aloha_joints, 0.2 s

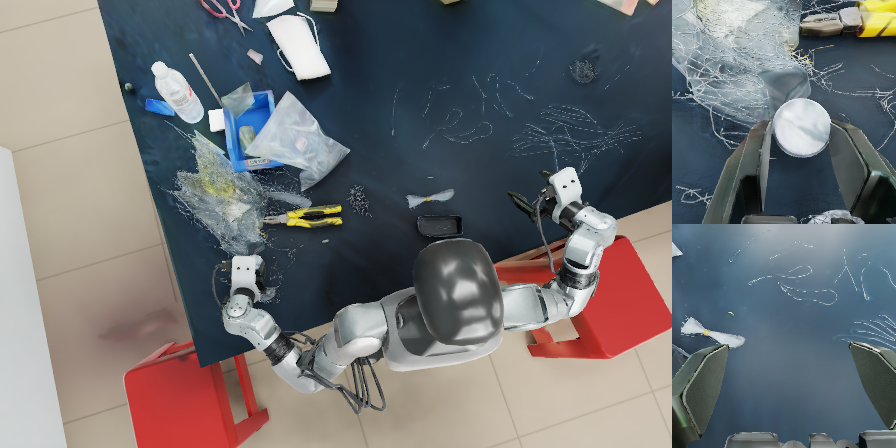R joints -10 -46 -47 -39 8 80 76, 243 -268 176, 72 35 -60, 41 -91 -4, 82. L joints 19 34 53 -15 -8 39 -65, 154 358 44, 69 -14 -71, -20 -98 0, 35. Camera 63 186 1041, 16 -3 -99, -12 -99 1
[0.332, 0.594, 0.926, -0.259, -0.133, 0.682, -1.132, 0.43, -0.166, -0.803, -0.813, -0.681, 0.137, 1.397, 1.326, 1.00]

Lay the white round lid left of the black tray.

[0.277, 0.705, 0.861, -0.409, -0.171, 0.832, -1.172, 0.00, -0.166, -0.803, -0.813, -0.681, 0.137, 1.397, 1.326, 1.00]
